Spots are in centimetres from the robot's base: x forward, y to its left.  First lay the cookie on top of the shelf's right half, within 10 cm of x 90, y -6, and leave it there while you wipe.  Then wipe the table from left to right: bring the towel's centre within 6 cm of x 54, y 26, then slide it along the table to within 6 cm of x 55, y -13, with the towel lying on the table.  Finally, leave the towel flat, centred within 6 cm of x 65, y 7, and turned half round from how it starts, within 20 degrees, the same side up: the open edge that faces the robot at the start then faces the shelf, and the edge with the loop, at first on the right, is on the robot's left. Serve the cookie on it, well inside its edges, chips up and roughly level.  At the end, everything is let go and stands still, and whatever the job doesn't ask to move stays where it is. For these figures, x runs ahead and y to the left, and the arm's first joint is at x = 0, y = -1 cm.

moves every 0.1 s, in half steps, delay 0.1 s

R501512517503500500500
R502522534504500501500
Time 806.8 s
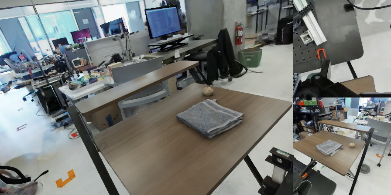C524 R547490282496594466411481459088e643408232

R506546569510498504500
R511566600513498503500
R517588629517496505500
R518602646520496504500
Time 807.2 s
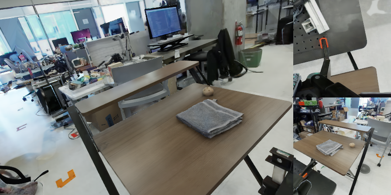C524 R547496291494596471411481458088e640407234

R519610658521496503500
R517612659521494503500
R517612659521494503500
R517610659521494503500
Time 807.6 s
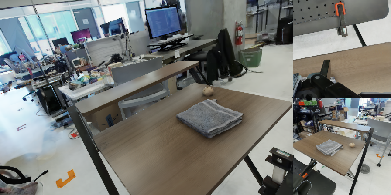C524 R548511314491598482412483455088e631404244

R517610659521494503500
R516610661521494503500
R513608664521494503500
R511608667521494503500
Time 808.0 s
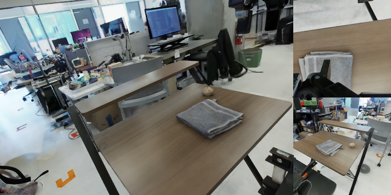C524 R550527337487599494413486452088e621403259

R511610669521494503500
R510610671521492503500
R510612671521492503500
R507614671522494506500
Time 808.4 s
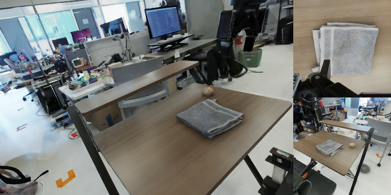C524 R552542361485599506415490449088e611408277

R504614671522494506500
R504616671520496507500
R500616670520496507500
R497616670522496509500
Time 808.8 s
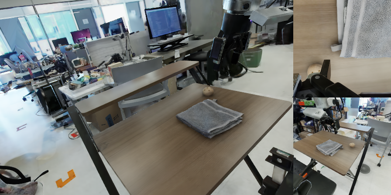C524 R555558385483597518416495446088e603419297

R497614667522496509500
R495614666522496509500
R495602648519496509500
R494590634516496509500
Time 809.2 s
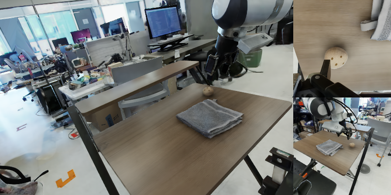C524 R556573408480594528417499445088e601435315

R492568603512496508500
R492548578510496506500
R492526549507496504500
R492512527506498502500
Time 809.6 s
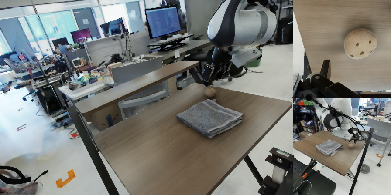C524 R557583422477591533417500444088e602449324

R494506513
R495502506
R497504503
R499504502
